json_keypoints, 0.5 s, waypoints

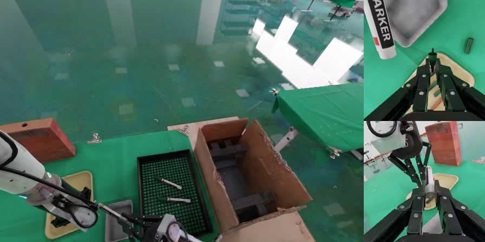R 337 56 210, 58 81 -8, 75 -58 -31, 13. L 389 191 140, -3 -4 -100, -76 65 0, 9. Camera 221 -57 778, 63 -18 -75, -19 -98 7
{"right": {"points": [267.0, -40.9, 220.3, 324.4, 65.7, 215.5, 349.5, 46.6, 205.0]}, "left": {"points": [393.2, 195.5, 260.1, 378.0, 200.1, 140.2, 400.2, 181.1, 140.3]}}

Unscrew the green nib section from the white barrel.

{"right": {"points": [266.7, -41.5, 219.6, 333.0, 59.0, 217.3, 339.8, 52.1, 199.9]}, "left": {"points": [356.1, 212.4, 197.2, 348.9, 218.8, 77.1, 362.7, 204.4, 77.2]}}
